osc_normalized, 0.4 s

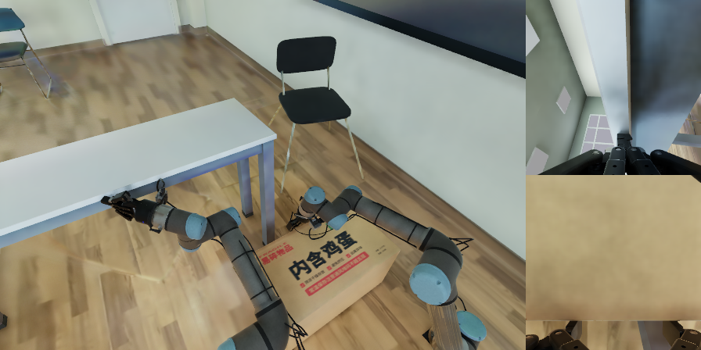R 695 -4 281, 26 1 -97, -5 100 0, 87. L 810 693 746, 67 72 15, 10 11 -99, 0. Camera 30 570 1442, 63 -36 -69, -50 -87 0

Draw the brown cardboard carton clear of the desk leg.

[-0.144, 0.049, 0.001, -0.001, -0.001, 0.023, -0.99, 0.000, 0.000, 0.000, 0.000, 0.000, 0.000, 0.99]
